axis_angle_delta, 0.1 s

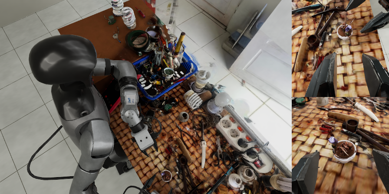R 105 -340 64, 86 37 -36, 39 -92 -1, 68. L 126 -228 116, 5 -80 -60, -99 2 -12, 32. Camera 63 -292 778, 21 36 -91, 86 -51 0

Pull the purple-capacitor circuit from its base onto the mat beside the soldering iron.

right position: -0.1 -0.1 0.3; rotation: 0.05 -0.82 -0.57 0.5; gripper: 6.7
left position: 0.0 -3.1 -0.5; rotation: -0.63 -0.64 -0.44 2.6; gripper: 3.1
